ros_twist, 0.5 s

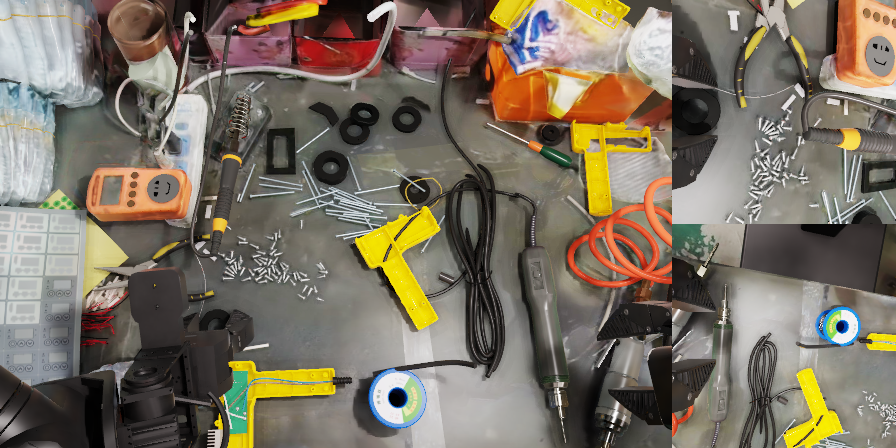R 239 -243 205, 6 20 -98, 98 16 10, 44. L 290 183 22, 46 6 -89, 13 -99 0, 44. Camera 161 22 749, 35 2 -94, 5 -100 0

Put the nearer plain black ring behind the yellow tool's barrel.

right_twist: {linear: {x: 0.000, y: 0.000, z: 0.000}, angular: {x: 0.00, y: 0.00, z: 0.00}}
right_gripper: {position: 0.044}
left_twist: {linear: {x: -0.002, y: 0.001, z: -0.007}, angular: {x: 0.00, y: 0.01, z: 0.00}}
left_gripper: {position: 0.064}
